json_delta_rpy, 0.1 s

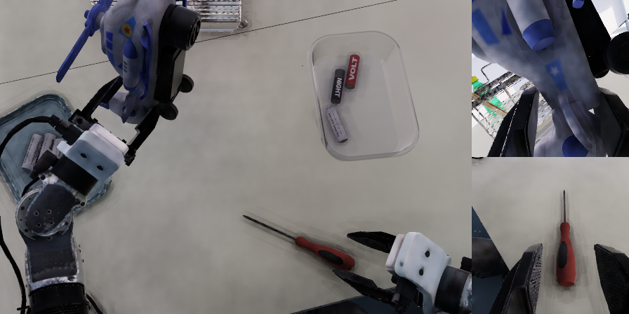R 163 -104 45, 56 72 -42, 79 -61 0, 41. L 380 88 143, 64 -76 15, -64 -63 -45, 40. Camera 87 50 700, 33 -7 -94, -22 -98 0

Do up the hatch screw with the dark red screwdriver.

{"right": {"grip": 0.52}, "left": {"position": {"x": 0.2, "y": 0.4, "z": -0.1}, "rotation": {"roll": 0.0, "pitch": 0.0, "yaw": 0.2}, "grip": 0.00}}
